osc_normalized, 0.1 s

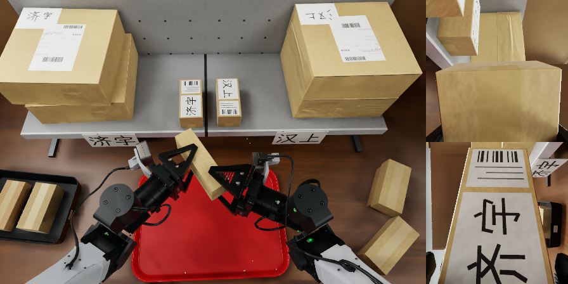R 238 -8 246, 40 92 -1, -2 0 -100, 92. L 294 42 244, 75 -67 -1, 1 -1 100, 62. Camera 51 0 784, 46 -1 -89, 1 -100 1

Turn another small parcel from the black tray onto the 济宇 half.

[0.000, 0.012, -0.002, 0.000, 0.000, 0.000, -1.00, 0.000, 0.000, 0.000, 0.000, 0.000, 0.000, 0.55]
